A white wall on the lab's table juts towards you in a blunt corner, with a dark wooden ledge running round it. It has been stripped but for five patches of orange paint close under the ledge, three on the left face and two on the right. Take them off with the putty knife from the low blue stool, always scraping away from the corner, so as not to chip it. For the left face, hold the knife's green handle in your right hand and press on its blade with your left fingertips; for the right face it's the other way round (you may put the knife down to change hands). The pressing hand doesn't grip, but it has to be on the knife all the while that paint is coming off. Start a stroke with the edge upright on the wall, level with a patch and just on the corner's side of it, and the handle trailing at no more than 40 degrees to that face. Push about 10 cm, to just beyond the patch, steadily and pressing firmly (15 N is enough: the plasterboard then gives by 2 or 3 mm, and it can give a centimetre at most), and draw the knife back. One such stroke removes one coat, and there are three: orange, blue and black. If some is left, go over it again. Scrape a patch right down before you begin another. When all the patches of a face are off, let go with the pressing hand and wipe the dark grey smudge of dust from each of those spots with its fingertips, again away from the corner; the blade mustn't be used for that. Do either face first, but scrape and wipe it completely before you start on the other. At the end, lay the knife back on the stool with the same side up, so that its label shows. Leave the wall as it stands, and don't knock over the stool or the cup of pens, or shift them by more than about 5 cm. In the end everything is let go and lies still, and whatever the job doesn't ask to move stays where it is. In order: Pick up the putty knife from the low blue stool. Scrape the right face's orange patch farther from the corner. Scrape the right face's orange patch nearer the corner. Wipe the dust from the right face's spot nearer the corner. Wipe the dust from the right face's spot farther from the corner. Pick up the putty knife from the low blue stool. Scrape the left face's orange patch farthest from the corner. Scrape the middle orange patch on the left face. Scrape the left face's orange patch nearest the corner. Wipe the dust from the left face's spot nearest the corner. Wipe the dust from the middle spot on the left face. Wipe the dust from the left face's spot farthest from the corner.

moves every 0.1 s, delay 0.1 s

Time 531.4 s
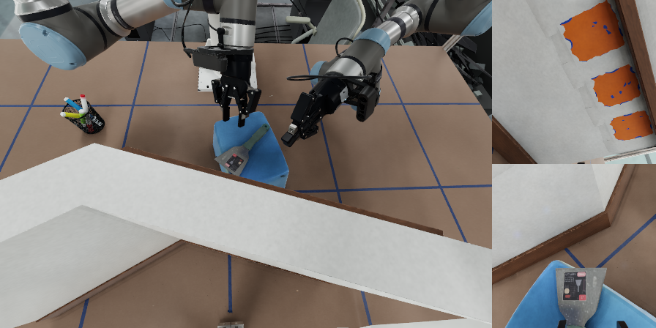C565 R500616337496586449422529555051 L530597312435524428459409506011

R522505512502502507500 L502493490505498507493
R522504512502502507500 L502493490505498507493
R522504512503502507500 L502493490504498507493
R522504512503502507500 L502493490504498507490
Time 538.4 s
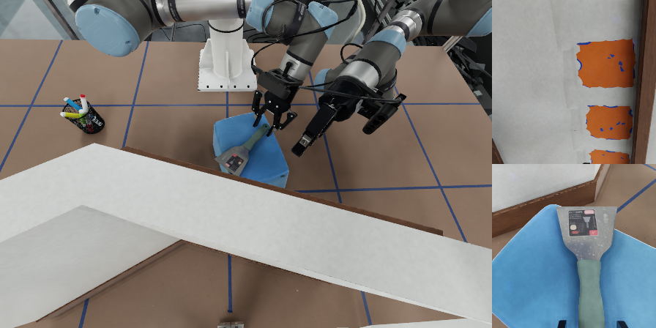C565 R521636344466585460423500564051 L532589302435521427486402484001

R498507500
R498507500
R498507500
R498507500
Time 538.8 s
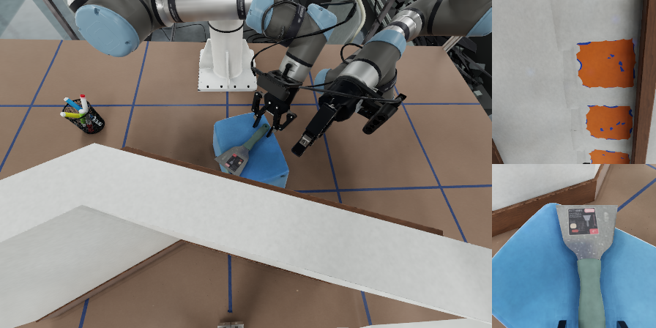C565 R521637344466585460423500564051 L532589302435521427486402484001

R498507501
R498506501
R498505501
R498504500
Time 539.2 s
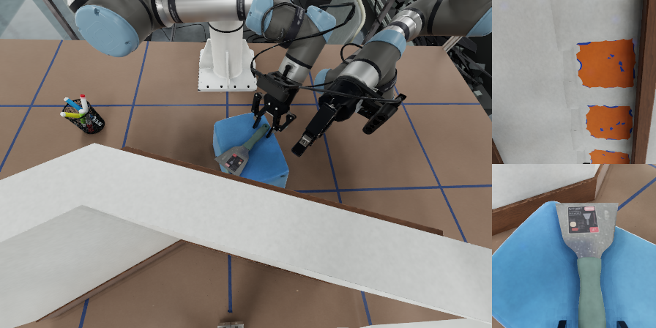C565 R521638344466585460423500564051 L532589302435521427486402484001

R499503500
R499503500
R499502500
hold
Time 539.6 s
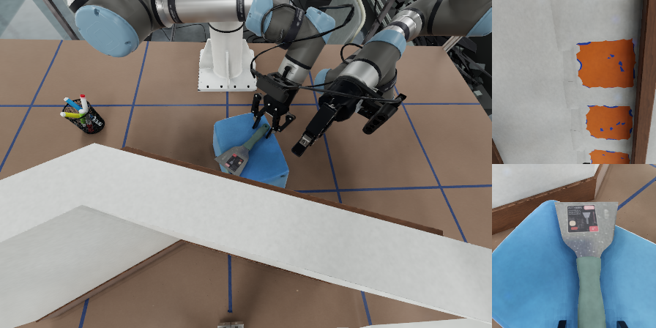C565 R521638344466585460423499564051 L533589302435521427486402484001

hold
hold
hold
hold
R500499500500500500460
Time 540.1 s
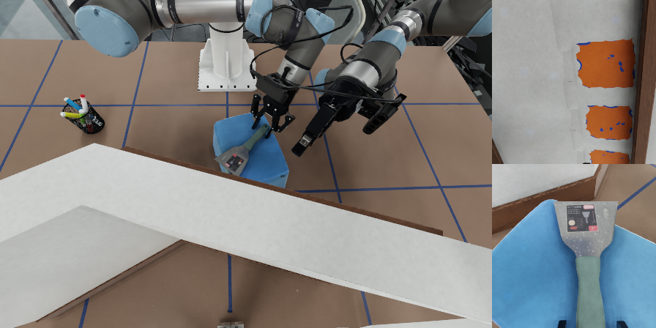C565 R520639344466585460423499564051 L533589302435521427486402484001

R500499500500500500460
R500499500500500500460
hold
R501499500500500500464
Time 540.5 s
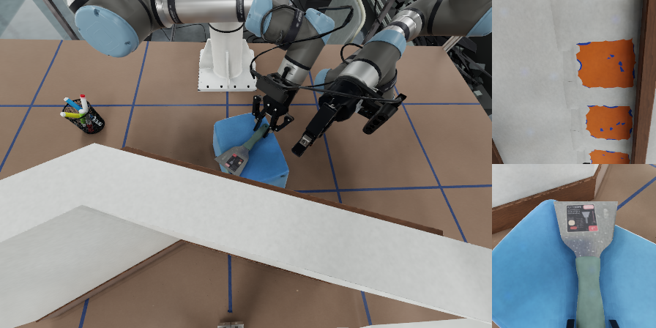C565 R520639344466585460423499564032 L533589302435521427486402484001

R501500500500500500474
R501500500500500500474
R501500500500500500474
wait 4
R497490495497497504490
R494480489495493508490
R491479483493490512490
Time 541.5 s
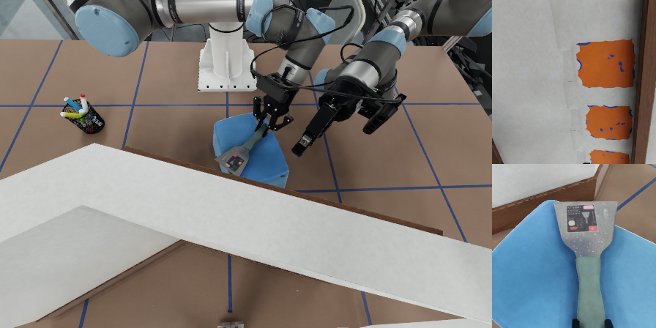C565 R520638344465584459423499564027 L533589302435521427486402484001

R490481480492488514490
R490487478492487515490
R490491478492487515490
R489494477492487516490
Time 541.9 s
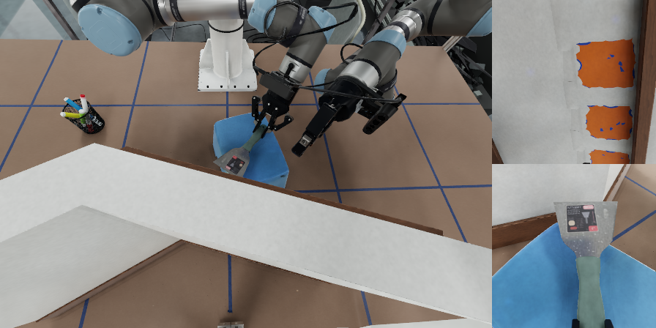C565 R518634340461578451418494557027 L533589302435521427486402484001

R489495478492487516490
R489496477492487516490
R489496477492487516490
R488497477492487516490
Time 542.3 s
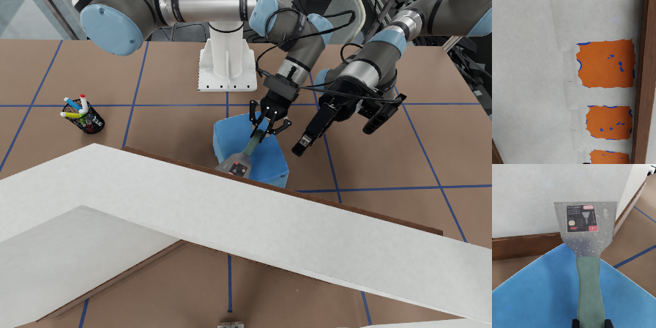C565 R516632334457569441413487548027 L533589302435521427486402484001

R487498477492487517490
R487498477492487517490
R487498478492487516490
R487498478492487517490
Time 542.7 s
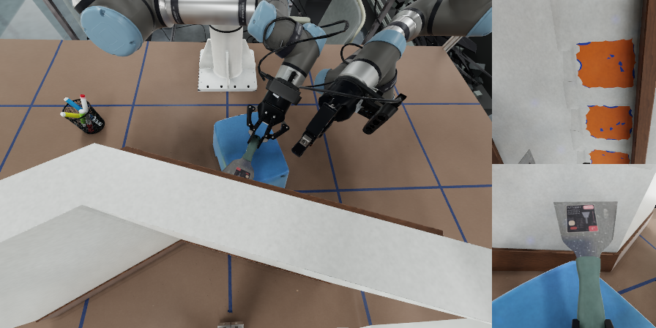C565 R514631329456559432411478539027 L533589302435521427486402484001

R487497478492487517490
R488497479492487517490
R488496479492487517490
R488495479492487518490
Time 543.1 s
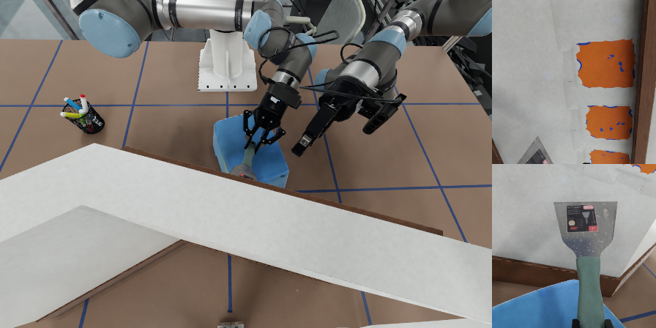C565 R511631324456549425410470532027 L533589302435521427486402484001

R488495480493487517490
R488493480493487518490
R488491481493487518490
R489491482494488517490
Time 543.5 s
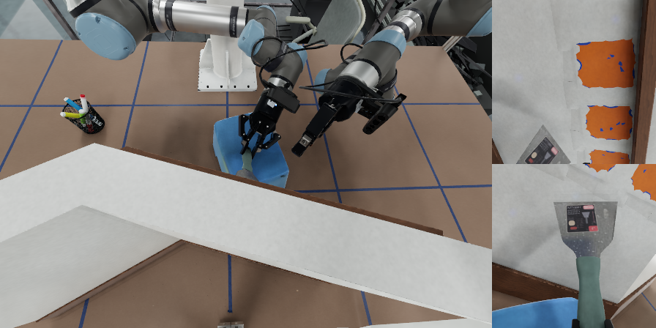C565 R508629318459537417413457524027 L533589302435521427486402484001

R487488482494487519490
R486485481494486522490
R485480480494485525490
R484477480494485527490
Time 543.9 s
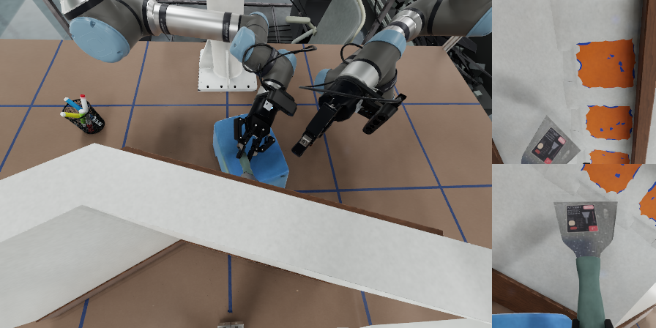C565 R506627314464526411418445517027 L533589302435521427486402484001

R483472481495485528490
R482469483495485529490
R482465486496486530490
R482461489497487530490
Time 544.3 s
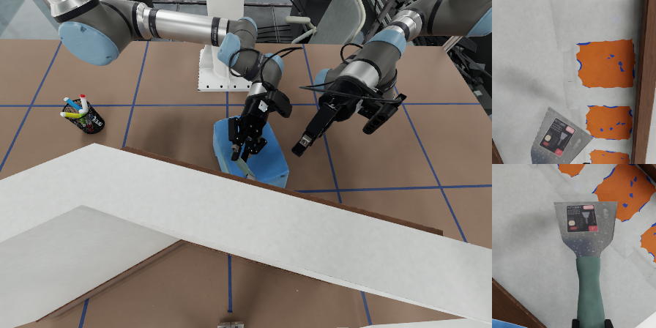C565 R503621310471515406431428510027 L533589302435521427486402484001

R482457492498489531490
R482454495499490531490
R482451498500491532490
R482449499501492532490
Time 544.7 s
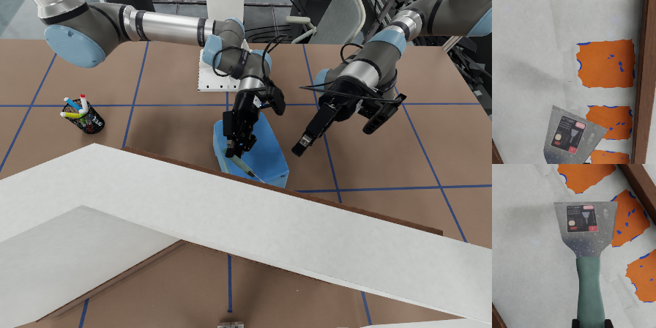C565 R499611308478507403451413505027 L533589302435521427486402484001

R482448500501493533490
R482448501501493533490
R482447501501493533490
R482447501501493532490
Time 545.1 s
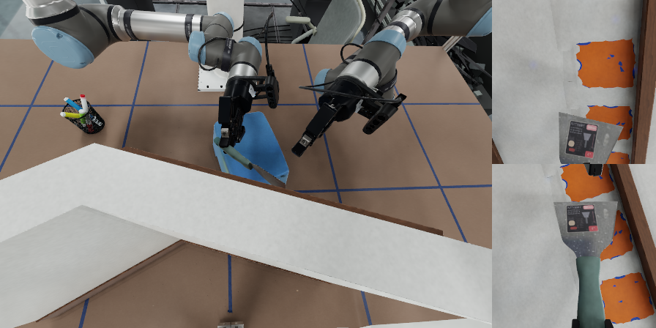C565 R496599308484503401476403501027 L533589302435521427486402484001

R485459501501495524490
R489472500501496517490
R492483500500498510490
R495491499500499505490
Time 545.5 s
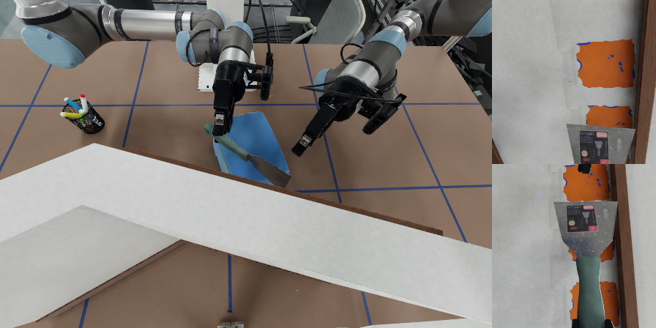C565 R493589309488501401497400500027 L533589302435521427486402484001

R496495499
R497497499
R497498499
R498499499
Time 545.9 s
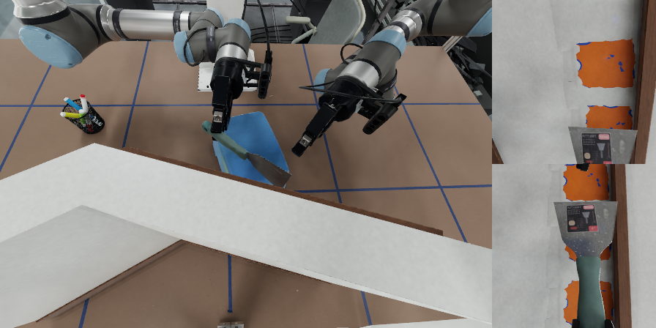C565 R492588309489500401500400500027 L533589302435521427486402484001

hold
hold
hold
hold
hold
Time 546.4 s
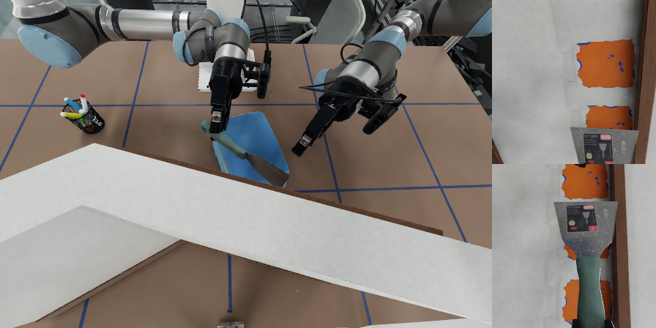C565 R491587309489500401500400500027 L533589302435521427486402484001

hold
R501501497 L498500494
R501501494 L495500489
R501501492 L493500484
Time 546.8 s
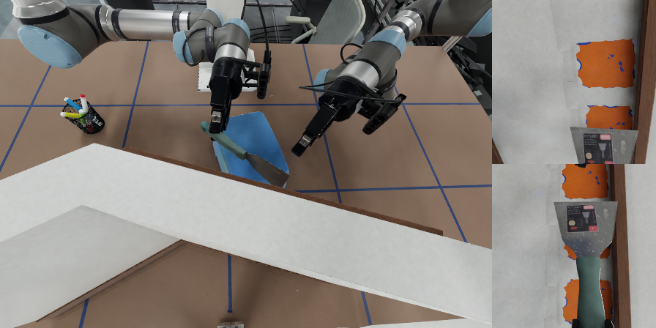C565 R491588308489500401500400500027 L532589302435521427486402484001

R501500490 L492499480
R501500490 L492499481
R501500489 L492499480
R501500489 L492499479
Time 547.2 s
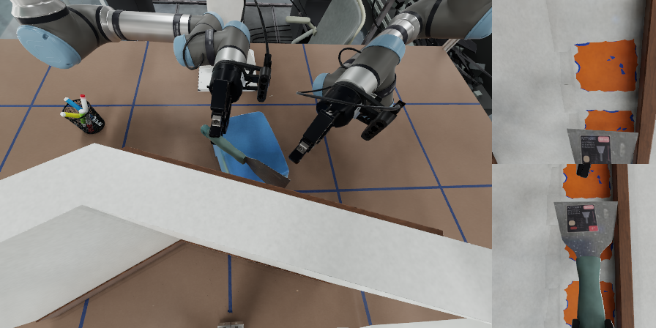C565 R492588306489500401500400500027 L531590298435521427485402484001

R501500489 L491499478
R501500488 L491499477
R500500489 L491499479
R500500489 L491499479
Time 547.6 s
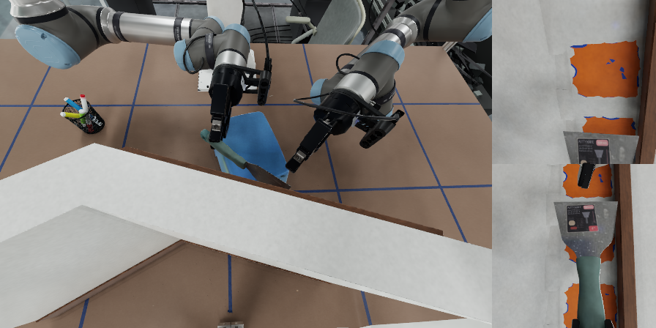C565 R492588304489500401500400500027 L528589292435521427485402484001

R500500489 L491499479
R501500489 L491499479
R501500489 L491498479
R501500490 L492498480
